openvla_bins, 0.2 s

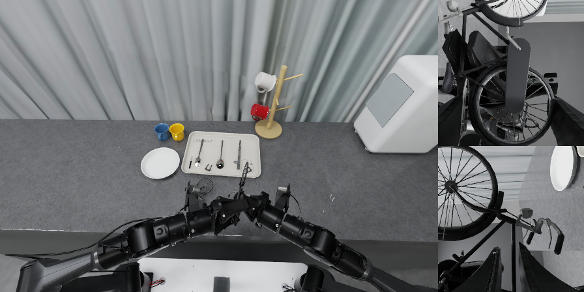R 56 149 564, -81 -37 45, 8 70 71, 14. L 47 163 497, 94 -14 32, 17 -63 -76, 76. Camera 804, 0 -65 -76

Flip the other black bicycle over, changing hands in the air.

129 129 127 128 127 129 36 128 128 128 128 128 128 89
